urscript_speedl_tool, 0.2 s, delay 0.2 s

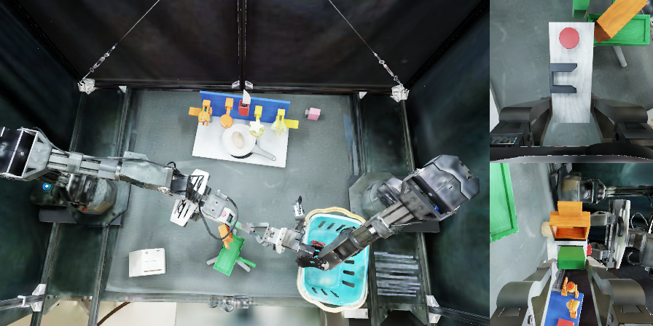R 9 851 83, -88 25 40, -23 -97 10, 31. L -114 883 145, 30 94 -14, -41 -1 -91, 40. Camera 1043, 1 95 30, 100 -1 0

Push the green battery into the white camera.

speedl(in_tool([-0.001, -0.001, 0.000, 0.00, 0.00, 0.00]), a=5) # right
rq_move(255) # right
speedl(in_tool([0.000, 0.000, 0.000, 0.00, 0.00, 0.00]), a=5) # left
rq_move(255) # left
